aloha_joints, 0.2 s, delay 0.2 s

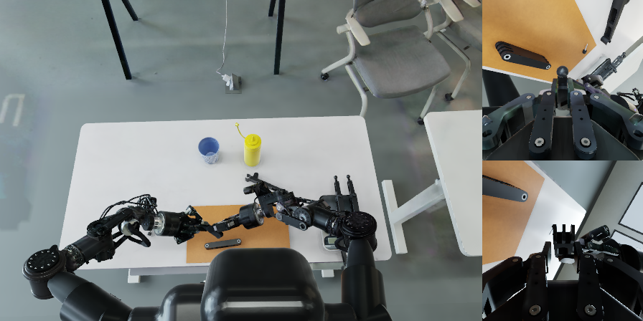R joints 60 -6 -3 58 -66 29 27, 291 95 150, -16 87 -47, -43 37 82, 31. L joints -45 50 -13 -93 -1 -24 26, 296 128 148, 10 -74 -67, 71 -42 57, 14. Camera 34 -2 1272, 41 1 -91, 0 -100 -1
[-0.781, 0.866, -0.223, -1.622, -0.020, -0.412, 0.456, 0.16, 1.041, -0.101, -0.060, 1.004, -1.147, 0.508, 0.467, 0.36]

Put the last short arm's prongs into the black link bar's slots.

[-0.773, 0.874, -0.219, -1.624, -0.036, -0.387, 0.465, 0.00, 1.046, -0.129, -0.060, 1.025, -1.146, 0.513, 0.473, 0.40]
